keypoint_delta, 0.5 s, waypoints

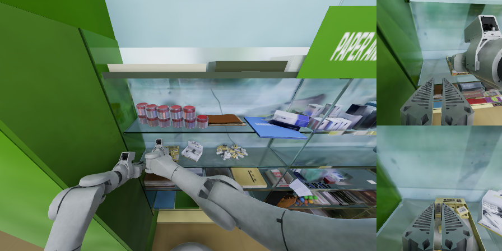R -188 573 628, -6 53 84, 100 0 7, 20. L -280 540 461, 8 59 81, 100 0 -10, 25. Base. Camera 638, 0 50 87, 100 0 0

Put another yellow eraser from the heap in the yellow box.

R502514512486507496516507498 L501500500502500500493500500 B500500500
